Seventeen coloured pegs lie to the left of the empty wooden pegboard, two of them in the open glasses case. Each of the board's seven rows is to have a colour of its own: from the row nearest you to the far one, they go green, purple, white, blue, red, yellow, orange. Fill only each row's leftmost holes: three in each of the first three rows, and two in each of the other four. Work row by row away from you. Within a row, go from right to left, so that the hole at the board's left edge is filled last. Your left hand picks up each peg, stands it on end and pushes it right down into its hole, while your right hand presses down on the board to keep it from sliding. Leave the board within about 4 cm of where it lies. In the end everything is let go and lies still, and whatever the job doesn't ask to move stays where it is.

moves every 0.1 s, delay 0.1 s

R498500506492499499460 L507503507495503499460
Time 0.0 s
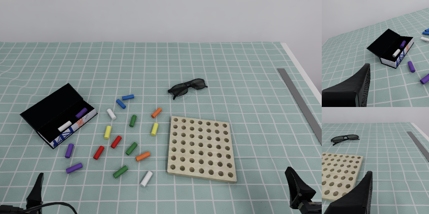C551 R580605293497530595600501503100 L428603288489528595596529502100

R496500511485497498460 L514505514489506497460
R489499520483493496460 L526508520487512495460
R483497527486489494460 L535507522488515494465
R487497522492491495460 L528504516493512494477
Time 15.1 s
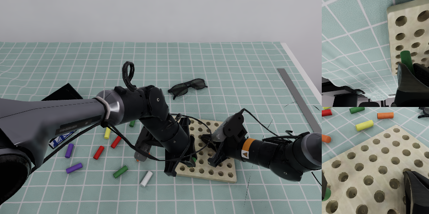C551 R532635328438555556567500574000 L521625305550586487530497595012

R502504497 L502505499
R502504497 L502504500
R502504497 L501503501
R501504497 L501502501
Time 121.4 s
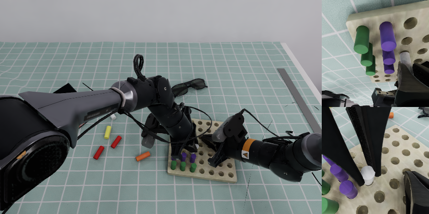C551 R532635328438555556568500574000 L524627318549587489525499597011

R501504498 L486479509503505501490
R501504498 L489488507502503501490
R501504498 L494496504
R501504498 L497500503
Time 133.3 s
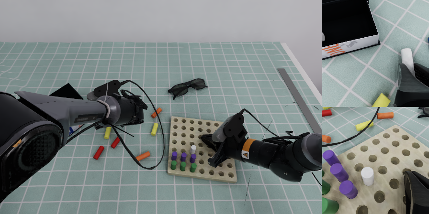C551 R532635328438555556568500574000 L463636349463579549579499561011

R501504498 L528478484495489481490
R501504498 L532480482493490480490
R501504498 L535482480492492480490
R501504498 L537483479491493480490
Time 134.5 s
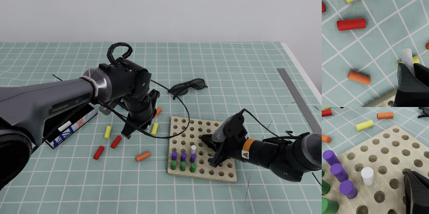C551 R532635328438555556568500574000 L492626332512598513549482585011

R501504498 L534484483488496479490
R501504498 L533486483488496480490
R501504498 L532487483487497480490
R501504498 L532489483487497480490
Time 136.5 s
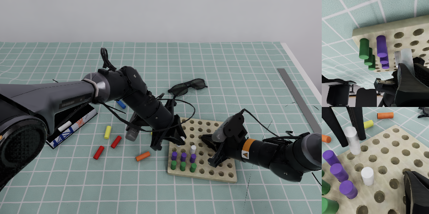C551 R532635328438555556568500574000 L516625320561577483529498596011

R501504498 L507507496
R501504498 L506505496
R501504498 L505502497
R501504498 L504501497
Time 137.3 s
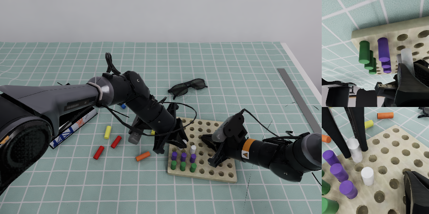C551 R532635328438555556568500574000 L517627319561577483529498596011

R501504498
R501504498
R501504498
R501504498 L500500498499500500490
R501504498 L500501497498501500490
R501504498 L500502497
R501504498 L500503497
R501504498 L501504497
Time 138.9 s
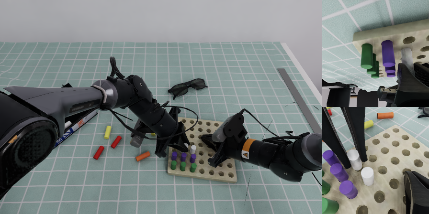C551 R532635328438555556568500574000 L518629318561577481530499595011

R501504498 L499507498498500502490
R501504498 L499508497497500501490
R501504498 L498509498
R501504498 L497507499497500494490
R501504498 L496506500497499489490
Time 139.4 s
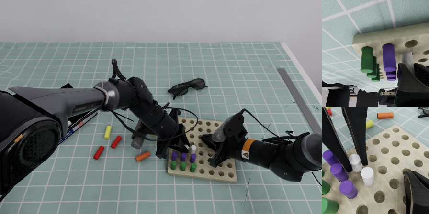C551 R532635328438555556568500574000 L518631318561576480530500595011

R501504498 L496505501495499488490
R501504498 L497503502494499489490
R501504498 L497502502495500493490
R501504498 L497502500497500496490
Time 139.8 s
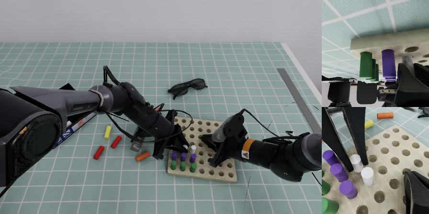C551 R532635328438555556568500574000 L518632318571567478529500596011

R501504498 L497502500
R501504498 L497503500
R501504498 L497503500
R501504498 L497502500
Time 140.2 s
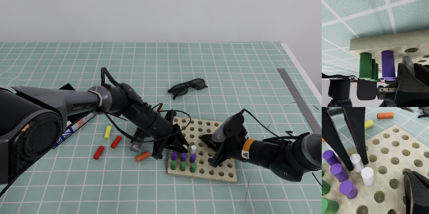C551 R532635328438555556568500574000 L518632318572566478529500596011

R501504498 L498502499
R501504498 L498502499
R501504498 L498502499
R501504498 L498502499
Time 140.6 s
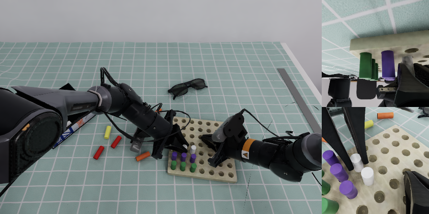C551 R532635328438555556568500574000 L518632318572566478529500596011

R501504498 L498502499499501501514
R501504498 L499502499499501501510
R501504498 L499502500500500501507
R501504498 L500498501
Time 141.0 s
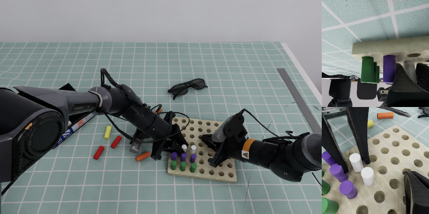C551 R532635328438555556568500574000 L517633318571566477529502596021

R501504498 L501496501
R501504498 L501496501
R501504498 L494487504
R501504498 L486478506
R501504498 L481478507507505500500
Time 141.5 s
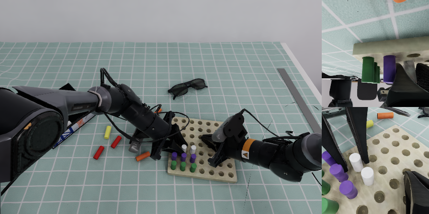C551 R532635328438555556568500574000 L516631318571566477529501596021

R501504498 L480483506513510500500
R501504498 L478489505518514501500
R501504498 L475492505520515502500
R501504498 L470494505520515503504
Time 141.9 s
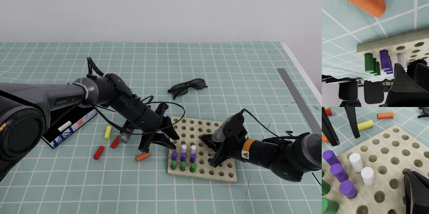C551 R532635328438555556568500574000 L509627321568571480540487591021

R501504498 L468495506520515504500
R501504498 L466496507520516504500
R501504498 L465496508521516504500
R501504498 L463497509521516505500
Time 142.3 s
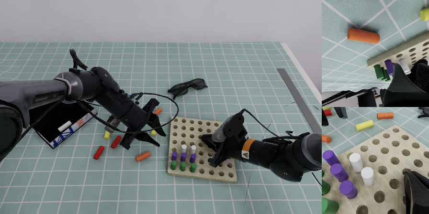C551 R532635328438555556568500574000 L498625322562577484555472578024

R501504498 L463497509520516506500
R501504498 L462497510520516507500
R501504498 L461497511520516507500
R501504498 L461498511519517507500
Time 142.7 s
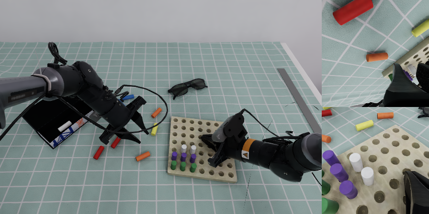C551 R532635328438555556568500574000 L485624324554584490570462561024

R501504498 L460498511519517508500
R501504498 L460498511518518509500
R501504498 L460498511518518509500
R501504498 L460499511517519510500
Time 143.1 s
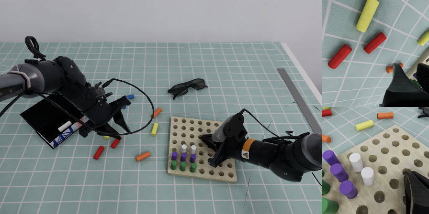C551 R532635328438555556568500574000 L472624326545589495583460539024

R501504498 L460499511516519510500
R501504498 L460499511515519511500
R501504498 L459499511514519511500
R501504498 L459499511514520511500
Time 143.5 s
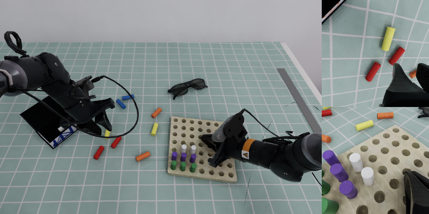C551 R532635328438555556568500574000 L460624329534594500593466515024

R501504498 L460499511513520512500
R501504498 L461499511512521512500
R501504498 L461499511511521512500
R501504498 L462499511510521512500
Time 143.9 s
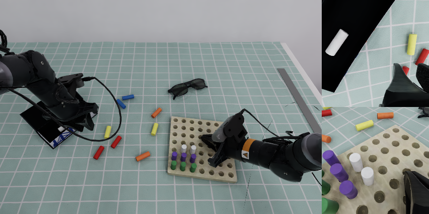C551 R532635328438555556568500574000 L447625330524597504597477490024

R501504498 L462499513510521513500
R501504498 L465498513509521513500
R501504498 L469498514508520511500
R501504498 L477498512506516509500
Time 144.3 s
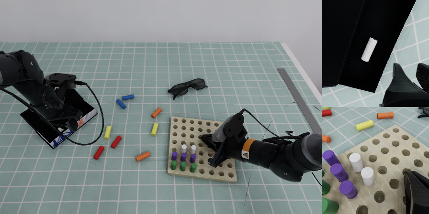C551 R532635328438555556568500574000 L436625332512599506594490467024

R501504498 L481499511504514508500
R501504498 L484501510503513507500
R501504498 L485502509503512506500
R501504498 L487502508503510505500
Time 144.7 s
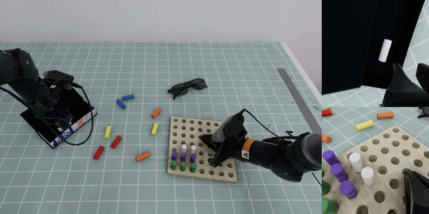C551 R532635328438555556568500574000 L430625333506600507589498454024

R501504498 L490501508503507504500
R501504498 L491502508502508504500
R501504498 L491503508501511505500
R501504498 L491504508501513506500
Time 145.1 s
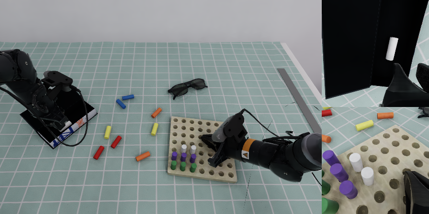C551 R532635328438555556568500574000 L428626333503600507584501446024

R501504498 L492504508501512505500
R501504498 L495502507502507503500
R501504498 L498501507502504502500
R501504498 L499500507
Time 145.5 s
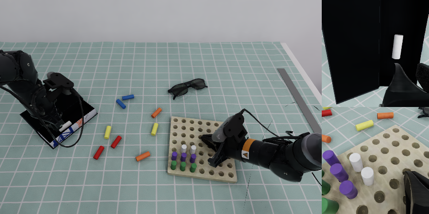C551 R532635328438555556568500574000 L426627334500600506579504439024

R501504498 L500500506
R501504498 L500500506
R501504498 L500500506
R501504498 L500500506
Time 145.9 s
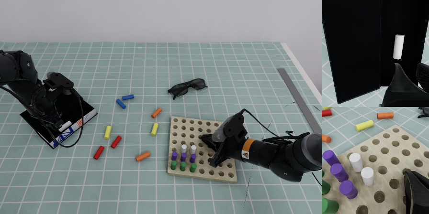C551 R532635328438555556568500574000 L426627334499600507579505439024

R501504498 L500500504
R501504498 L500500502
R501504498
R501504498
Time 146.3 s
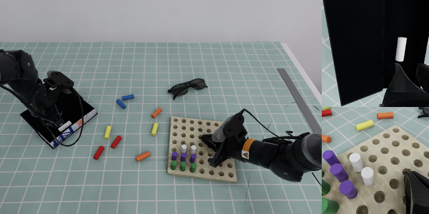C551 R532635328438555556568500574000 L425627335499600508578506438024

R501504498
R501504498 L508505510498502499496
R501504498 L515511521496504499500
R501504498 L517521520493504499500
R501504498 L515529512491502499500
R501504498 L509528502492501499500
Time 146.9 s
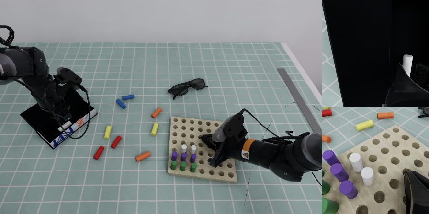C551 R532635328438555556568500574000 L429633343500600504576503435021

R501504498 L505524498495500500500
R501504498 L503513497
R501504498 L503512496
R501504498 L502508495
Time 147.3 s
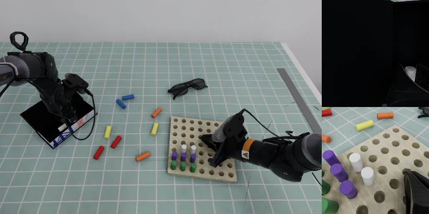C551 R532635328438555556568500574000 L430638343500600501575501434021

R501504498 L502502495
R501504498 L502502495498499500478
R501504498 L502502495498499500478
R501504498 L502502495499499499488
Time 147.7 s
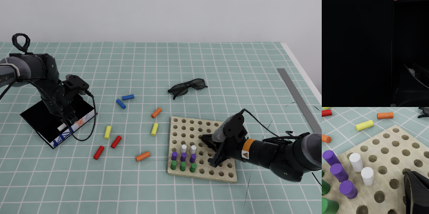C551 R532635328438555556568500574000 L430638343500600501575501434012

R502504498 L502502495499499499488
R501504498 L502502496498499500488
R501504498 L502490496
R502504498 L501478496499499500490
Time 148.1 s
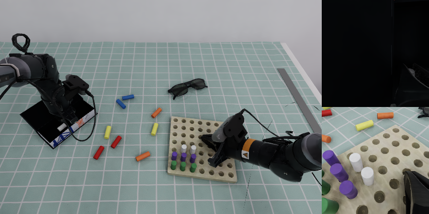C551 R532635328438555556568500574000 L430638343500600500576501435012

R501504498 L505468496502494500490
R501504498 L508461498505489500490
R502504498 L516469496506482499490
R501504498 L521482490505479499490
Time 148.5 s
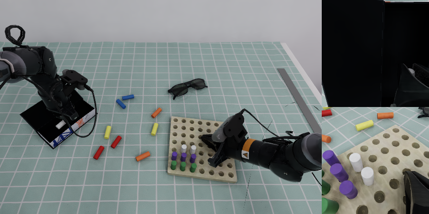C551 R532635328438555556568500574000 L433629342500600503582502443012

R501504498 L525495486503477499490
R502504498 L527502486503476498490
R501504498 L525506489503477498490
R501504498 L521508492502479499490
